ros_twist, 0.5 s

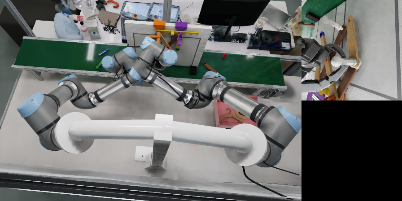R 654 103 468, 82 57 -3, 12 -22 -97, 14, tips -36 113 197, -34 144 198, -24 122 123, -46 121 109, -64 115 91. L 646 192 303, 96 -16 -23, -25 -13 -96, 34, tips 40 105 197, 36 154 198, 26 121 119, 47 120 105, 66 113 87. Camera -203 24 1623, 40 3 -92, 8 -100 0

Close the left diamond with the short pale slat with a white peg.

right_twist: {linear: {x: 0.000, y: -0.001, z: 0.002}, angular: {x: -0.02, y: 0.03, z: 0.02}}
right_gripper: {position: 0.000}
right_thumb: {thumb_x: 0.000, thumb_y: 0.000, thumb_z: 0.000}
right_index: {index_x: 0.000, index_y: 0.000, index_z: 0.000}
right_middle: {middle_x: 0.000, middle_y: 0.000, middle_z: 0.000}
right_ring: {ring_x: 0.000, ring_y: 0.000, ring_z: 0.000}
right_little: {little_x: 0.000, little_y: 0.000, little_z: 0.000}
left_twist: {linear: {x: 0.000, y: 0.000, z: 0.000}, angular: {x: 0.00, y: 0.00, z: 0.00}}
left_gripper: {position: 0.037}
left_thumb: {thumb_x: 0.000, thumb_y: 0.000, thumb_z: 0.000}
left_index: {index_x: 0.000, index_y: 0.000, index_z: 0.000}
left_middle: {middle_x: 0.000, middle_y: 0.000, middle_z: 0.000}
left_ring: {ring_x: 0.000, ring_y: 0.000, ring_z: 0.000}
left_little: {little_x: 0.000, little_y: 0.000, little_z: 0.000}
